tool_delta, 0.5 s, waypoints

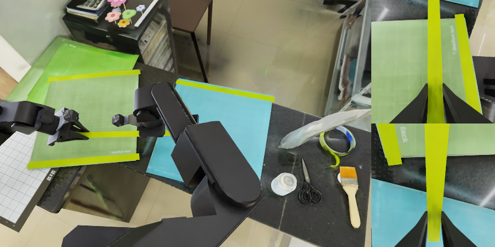R -123 664 297, -1 100 0, -4 0 100, 18. L -346 667 293, 61 79 2, 2 0 -100, 18. Camera 721, -4 90 44, 100 5 0

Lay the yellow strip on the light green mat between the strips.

R556534504500500490495 L454489470506500491497
